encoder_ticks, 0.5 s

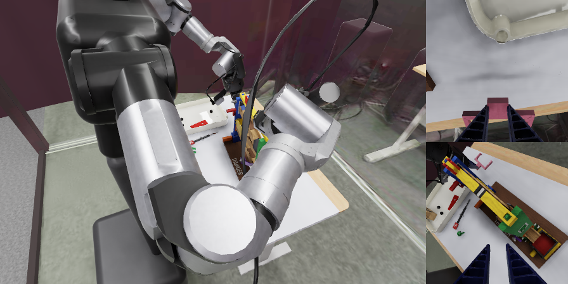R joints -5 -77 0 -126 -100 58 -92, 323 -192 322, 30 64 -71, 59 -71 -39, 21. L joints -64 47 -86 -74 63 42 -133, 465 196 66, 25 -5 -97, 23 97 1, 23. Camera -19 -605 821, 26 64 -72, 92 -38 0
1997,1170,2048,611,906,2705,997,21,1315,2582,1075,1209,2764,2525,530,23

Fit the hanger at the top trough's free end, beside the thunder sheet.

1993,1182,2082,621,886,2686,1165,20,1311,2747,1064,1029,2806,2518,727,0
